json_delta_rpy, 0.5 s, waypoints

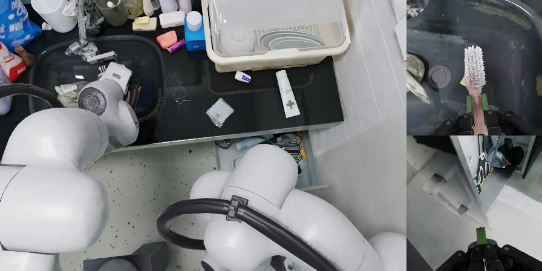R 168 -221 -136, 45 -71 -55, 68 -13 72, 0. L 614 239 17, 44 -1 -90, 21 -97 12, 16. Camera 225 14 990, 20 -2 -98, -11 -99 0

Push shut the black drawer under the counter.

{"right": {"position": {"x": -3.6, "y": 0.3, "z": -52.4}, "rotation": {"roll": -2.8, "pitch": -12.9, "yaw": 10.6}}, "left": {"position": {"x": 2.2, "y": 32.1, "z": -47.2}, "rotation": {"roll": 2.2, "pitch": -0.6, "yaw": 21.3}, "grip": 0.01}}
